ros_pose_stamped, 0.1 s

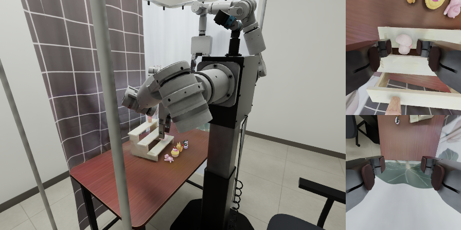R 373 -411 491, 0 4 -100, 100 -1 0, 101. L 447 -56 102, 12 -5 -99, -22 97 -7, 78. Camera -249 797 651, 55 -76 -34, -81 -59 0
right_pose: {position: {x: 0.3733, y: -0.4109, z: 0.4906}, orientation: {x: -0.711, y: -0.703, z: -0.014, w: 0.015}}
right_gripper: {position: 0.1010}
left_pose: {position: {x: 0.4472, y: -0.0559, z: 0.1017}, orientation: {x: -0.111, y: 0.992, z: -0.029, w: 0.058}}
left_gripper: {position: 0.0775}

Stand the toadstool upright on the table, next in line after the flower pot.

right_pose: {position: {x: 0.3734, y: -0.4111, z: 0.4908}, orientation: {x: -0.711, y: -0.703, z: -0.013, w: 0.016}}
left_pose: {position: {x: 0.4480, y: -0.0555, z: 0.0957}, orientation: {x: -0.112, y: 0.992, z: -0.026, w: 0.059}}
left_gripper: {position: 0.0769}
